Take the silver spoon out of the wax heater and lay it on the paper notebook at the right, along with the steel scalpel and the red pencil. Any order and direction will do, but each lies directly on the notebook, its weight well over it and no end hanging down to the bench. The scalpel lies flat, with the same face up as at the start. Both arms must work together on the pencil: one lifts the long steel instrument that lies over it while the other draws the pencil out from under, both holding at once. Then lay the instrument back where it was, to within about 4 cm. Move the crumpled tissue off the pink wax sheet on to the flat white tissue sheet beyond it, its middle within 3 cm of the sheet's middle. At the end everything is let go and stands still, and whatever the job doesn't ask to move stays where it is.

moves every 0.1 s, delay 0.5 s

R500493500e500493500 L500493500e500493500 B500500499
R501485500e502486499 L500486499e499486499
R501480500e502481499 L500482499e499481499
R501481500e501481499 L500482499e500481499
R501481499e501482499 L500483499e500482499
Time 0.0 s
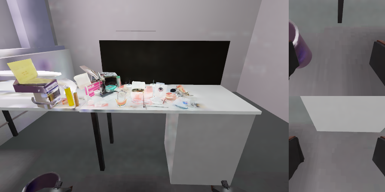C522 R613705380498567575600503500072e619659248 L388704380501567574600500499072e382658248 E500523

R501481499e501482499 L500482499e500482499
R500481500e501481500 L500482499e500482499
R501481500e501481500 L500482500e500481499
R501481500e501481499 L500482500e499481500
R501481500e501482500 L500482499e499482499
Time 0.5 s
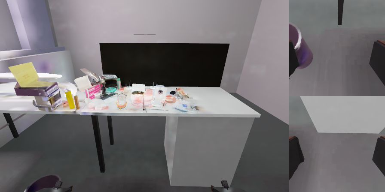C522 R613705380497567575600503500072e618660248 L388704380501567575600500499072e382659248 E500523

R500482500e501482499 L500482499e500482499
R500482500e501482499 L500482499e500482499
R501481499e501481499 L500482499e500481499
R501481499e501481499 L501483499e500481499
R501481500e501481500 L500482500e499482499
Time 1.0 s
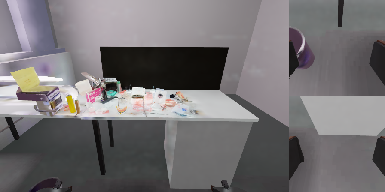C522 R613705380498567575600503500072e618660248 L388704380500567575600500499072e382660248 E500523

R501481500e501482500 L500482500e499482500
R500481500e501482499 L500482499e500482499
R500481500e501481500 L500482499e500482499
R501481500e501481499 L500482499e500481499
R501481500e501481499 L500482499e500481499
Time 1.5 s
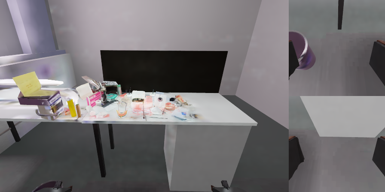C522 R613705380498567575600503500072e618660248 L388704380500567575600500499072e382660248 E500523

R501481499e501482499 L500482500e500482499
R500481499e501482499 L501482500e499482500
R500481500e501482500 L500482499e499482499
R501481500e501481500 L500482499e500481499
R501481500e501481499 L500482499e500481499
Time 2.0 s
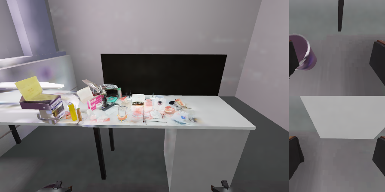C522 R613705380498567574600503500072e618660248 L388704380500567575600500499072e382660248 E500523

R501481500e501481499 L500482499e500481499
R501481500e501482499 L500482499e500482499
R501482499e501482499 L500482500e499482500
R500482499e501482499 L500482500e499482500
R500481500e501481500 L500482499e500482499
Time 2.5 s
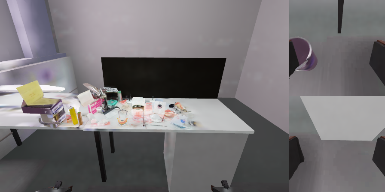C522 R613705380498567575600503500072e618660248 L388704380501567575600500499072e382660248 E500523

R501481500e501481500 L500482499e500482499
R501481500e501481499 L500482499e500481499
R501481500e501481499 L500482499e500482499
R500484500e501485499 L500485500e499485499
R501491500e501492499 L500492500e499492500
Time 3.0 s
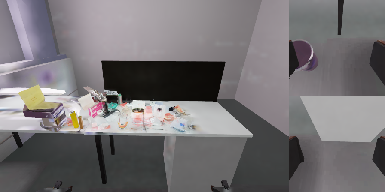C522 R613705380498567575600503500072e618660248 L388704380501567575600500499072e382660248 E500523

R501497500e501495499 Le500495499
Re501495499 Le500495499
Re501497499 Le500497499
Re501499499 Le500499499
hold
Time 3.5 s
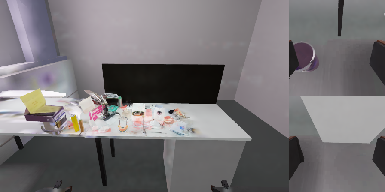C522 R613704380497567575600503501072e619660248 L388703380500567574600500499072e382659248 E500523

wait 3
E500622
E500622
E500579
E500523
hold
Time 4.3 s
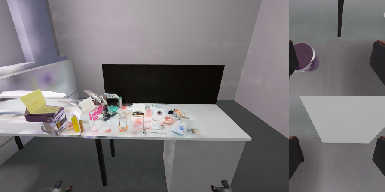C522 R613705380498567574600503500072e619660248 L388703380501566575600500499072e382660248 E500527

hold
R489493496498497499500 L501495498498501501500
R477486493497494498500 L502491497496503501500
R464477491496490497500 L504484496494505502500
R455472488494486496500 L504479495492506503500
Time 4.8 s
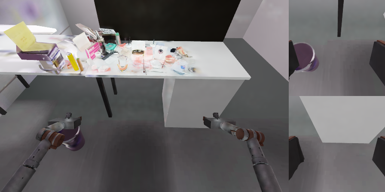C547 R613695376498567575600503500072e618651244 L388694376501566575600500499072e381650244 E500547

R451469487494485495500 L506474495491508503500
R450468487494486495500 L506471494490509504500
R449467488494486495500 L506469494489509504500
R449467488495485495500 L507469494489509504500
R448467488495485496500 L506468494489509504500
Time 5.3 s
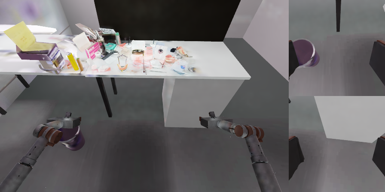C547 R602689372492571570599500512072e617651246 L389691373503573569600502494072e378649247 E500547

R448467487494485496500 L506468494489509504500
R449466488494485496500 L506468495490509504500
R449466488494486496500 L507469495490509504500
R448466488494486495500 L507469494489509504500
R447466488494485495500e471477543 L506468494489509504500
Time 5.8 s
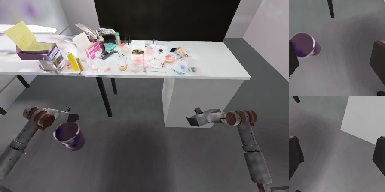C547 R573673363481582554591494541072e611648260 L393675368507587548597506475072e368644265 E500547

R448465488494485496500e470474541 L506468494489509504500
R449466488494485496500 L507469494489509504500e511479537
R448466487494485496500 L507470495489509503500e512478535
R448466486494485496500 L507470495490509503500
R449467487494486496500 L505474495492507503500
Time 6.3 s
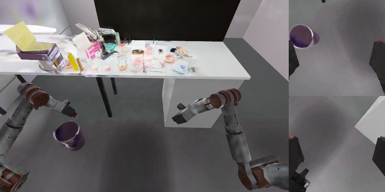C547 R546657355476590537575493565072e596640279 L396660363507596527591506458072e366635286 E500547

R450468487495486496500 L504479496493506502500
R462474490496489497500 L504485497494504502500e492480516
R474481493497493498500e488474517 L503488499496503501500e487481513
R487491497499497499500e499485513 L498494499
R498496501 L500498500
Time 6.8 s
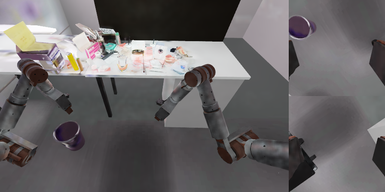C547 R519641347476596517555498584072e579625296 L398645359502600507583502444072e369624302 E500547

hold
hold
B505498501
B509496502
B514494503
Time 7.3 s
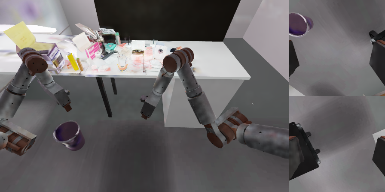C547 R507633344478597511544500590072e570614303 L400641358501600500579499439072e368618309 E500547

B517493503
B518492503
B518492503
B518492504
B517492504
B517492504
B517492504
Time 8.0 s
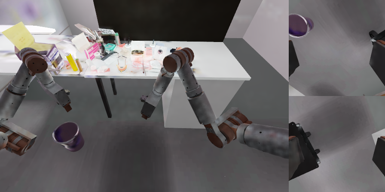C547 R507633344478597511544500590072e569614302 L400641358501600500579499439072e368618308 E500547

B518492504
B518492504
B518492504
B518492504
B518493504
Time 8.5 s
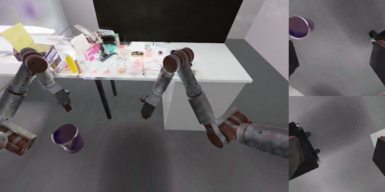C547 R507633344478597511544500590072e569614303 L400641358501600500579499439072e368618308 E500547

B518493504
B517492504
B517492504
B517492504
B518492504
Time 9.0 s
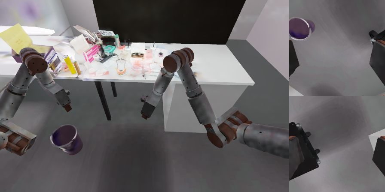C547 R507633344478597511544500590072e569614302 L400641358501600500579499439072e368618308 E500547

B518492504
B518492504
B518492504
B517492504
B517492504
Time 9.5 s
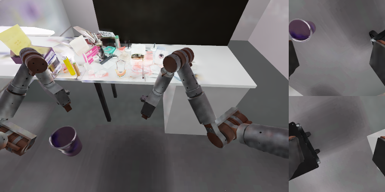C547 R507633344478597511544500590072e569614302 L400641358501600500579499439072e368618308 E500547

B517492504
B518492504
B518492504
B518492504
B518492504
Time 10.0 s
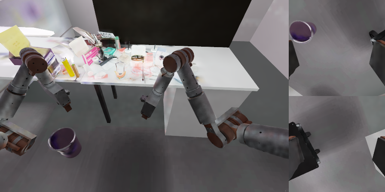C547 R507633344478597511544500590072e569614303 L400641358501600500579499439072e368618308 E500547

B518492504
B518492504
B517492504
B517492504
B517492504
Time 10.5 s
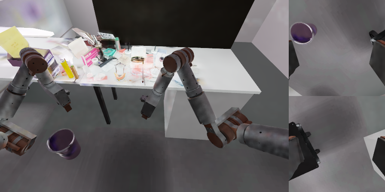C547 R507633344478597511544500590072e569614302 L400641358501600500579499439072e368618308 E500547

B518492504
B518492504
B518492504
B518492504
B517493504
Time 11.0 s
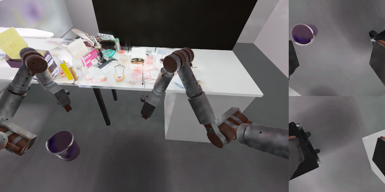C547 R507633344478597511544500590072e569614303 L400641358501600500579499439072e368618309 E500547

B517493504
B517492504
B517492504
B518492504
B518492504
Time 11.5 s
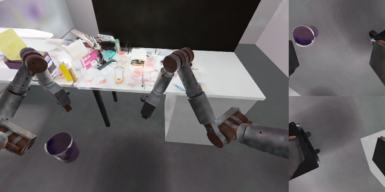C547 R507633344478597511544500590072e569614302 L400641358501600500579499439072e368618308 E500547

B518492504
B518492504
B518492504
B518492504
B517492504
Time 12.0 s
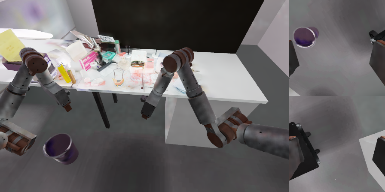C547 R507633344478597511544500590072e569614302 L400641358501600500579499439072e368618308 E500547

B517492504
B517492504
B517492504
B518492504
B518492504
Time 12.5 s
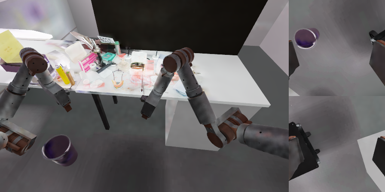C547 R507633344478597511544500590072e569614302 L400641358501600500579499439072e368618308 E500547

B518492504
B518492504
B518492504
B517492504
B517492504
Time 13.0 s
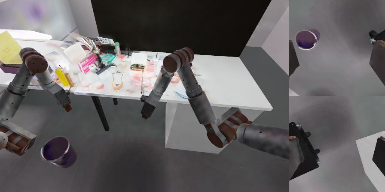C547 R507633344478597511544500590072e569614302 L400641358501600500579499439072e368618308 E500547

B517492504
B517492504
B518492504
B518492504
B518492504
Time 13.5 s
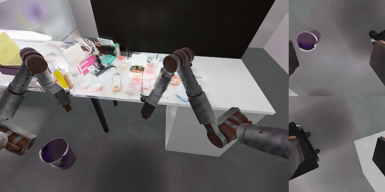C547 R507633344478597511544500590072e569614302 L400641358501600500579499439072e368618308 E500547

B518492504
B518492504
B517492504
B517492504
B517492504
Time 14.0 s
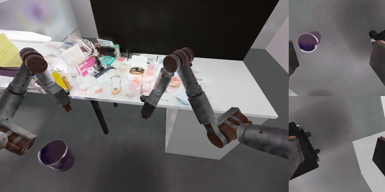C547 R507633344478597511544500590072e569614302 L400641358501600500579499439072e368618308 E500547

B517492504
B518492504
B518492504
B518492503
B518492503
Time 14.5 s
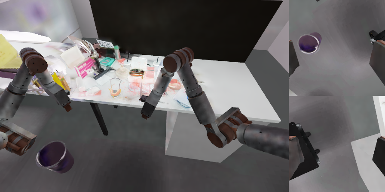C547 R507633344478597511544500590072e569614303 L400641358501600500579499439072e368618309 E500547

B517492504
B517492504
B517492504
B517493504
B518492504
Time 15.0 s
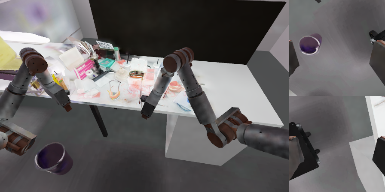C547 R507633344478597511544500590072e569614302 L400641358501600500579499439072e368618308 E500547

B518492504
B518492504
B518492504
B518492504
B517492504
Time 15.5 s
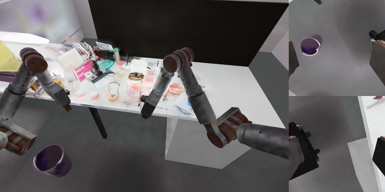C547 R507633344478597511544500590072e570614303 L400641358501600500579499439072e368618308 E500547

B517492504
B517492504
B517492504
B518492504
B518492504
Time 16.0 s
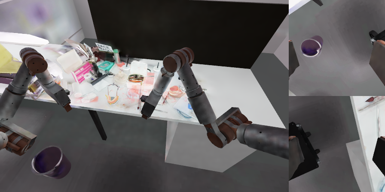C547 R507633344478597511544500590072e569614302 L400641358501600500579499439072e368618308 E500547

B518492504
B518492504
B517492504
B517492504
B517492504
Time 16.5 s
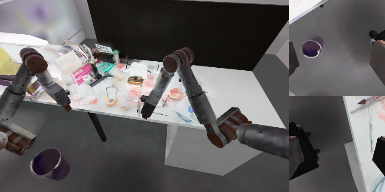C547 R507633344478597511544500590072e569614302 L400641358501600500579499439072e368618308 E500547

B517492504
B518492504
B518492504
B518492504
B518492504
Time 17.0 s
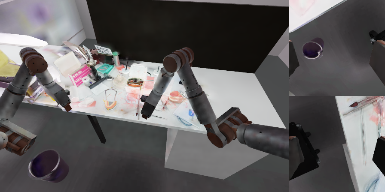C547 R507633344478597511544500590072e569614303 L400641358501600500579499439072e368618308 E500547

B517492504
B513494503
B508496502
hold
hold
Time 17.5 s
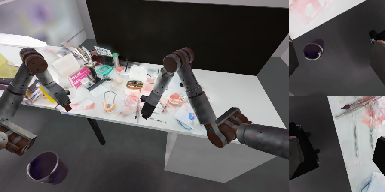C547 R507633344478597511544500590072e569614302 L400641358501600500579499439072e368618308 E500547

hold
hold
B505497499
B509495498
B514492498
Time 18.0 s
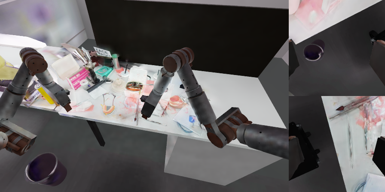C547 R507633344478597511544500590072e570614303 L400641358501600500579499439072e369618309 E500547

B516491497
B517491497
B517491497
B517491497
B517490497
B517490497
B517490496
B516491496
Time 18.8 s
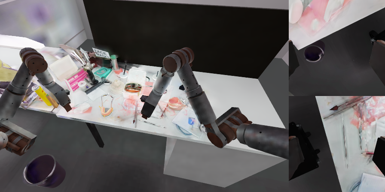C547 R507633344478597511544500590072e570614302 L400641358501600500579499439072e368618308 E500547

B516491497
B516491497
B517491497
B517491496
B517490496
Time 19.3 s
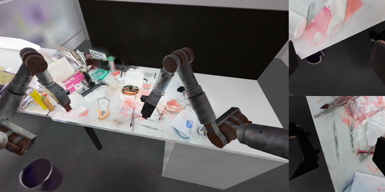C547 R507633344478597511544500590072e569614302 L400641358501600500579499439072e368618308 E500547

B517490496
B517490496
B517491497
B517491497
B517491497
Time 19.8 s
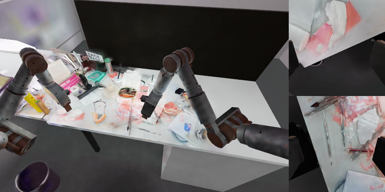C547 R507633344478597511544500590072e569614302 L400641358501600500579499439072e368618308 E500547

B516491497
B516490496
B512493497
B508495498
hold
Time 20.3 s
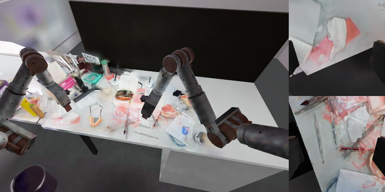C547 R507633344478597511544500590072e569614302 L400641358501600500579499439072e368618308 E500547

hold
hold
hold
L498509496500500500490
L497518492500499500490
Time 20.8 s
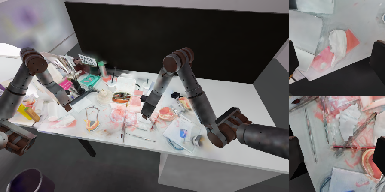C547 R507633344478597511544500590072e569614302 L400641358501600500579499439072e368618308 E500547

L497529488500499501483
L497536486500499501485e479511478
L497535490499499500492e479507481
L496531494
L498525497
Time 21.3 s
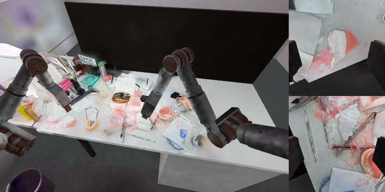C547 R507633344478597511544500590072e569614302 L400644357501600500580499439064e366619306 E500547

L499520498
L499510500500500500474
L500502499500500500474
L500500500500500500491
L500500500500500500494
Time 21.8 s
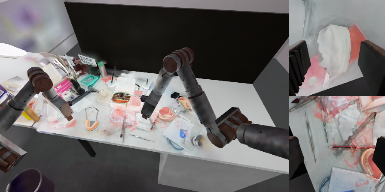C547 R507633344478597511544500590072e569614302 L399660353501600500581500441048e360624298 E500547

L500499500500500500494
L500499500500500500494
L500499500500500500504
hold
hold
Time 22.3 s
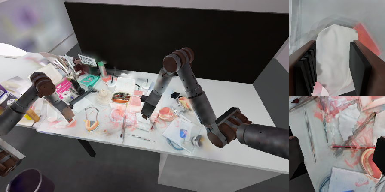C547 R507633344478597511544500590072e569614302 L398663353500600500581500441029e361625297 E500547

hold
L500489502
L500478504
L506474520
L511474533
L515483544500501500500
L518493550
L518499550
L517501547
L511511531501501500500
L505521516
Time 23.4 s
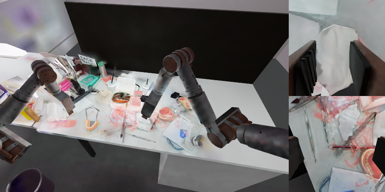C547 R507633344478597511544500590072e570614302 L402654365500600499580500440029e366618307 E500547

L501521506
L500516502
L500508500
hold
hold
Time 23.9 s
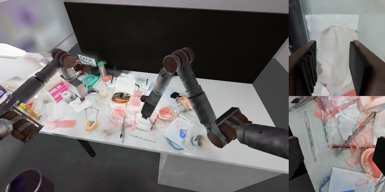C547 R507633344478597511544500590072e569614303 L409658385501600501579500439029e375608318 E500547

hold
R492508499498498497488 L500499500500500500522
R484516498497496494488 L500499500500500500522
R479520497497495493479 L500486500500500500508
R476522497497495492482e486480506 L500473500
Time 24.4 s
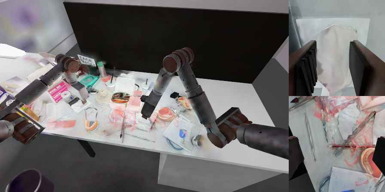C547 R507633344478597511544500590072e569613302 L409662385501600500580500440028e376609318 E500547

R475523496496494491476e484475507 L504458499500498500500
R477523497496494490481 L507445497501496500500
R480526497497495492483 L522452489505486499489
R483530497498496494488 L535464480507477498489
R491526498499498497495 L543474474508475497486
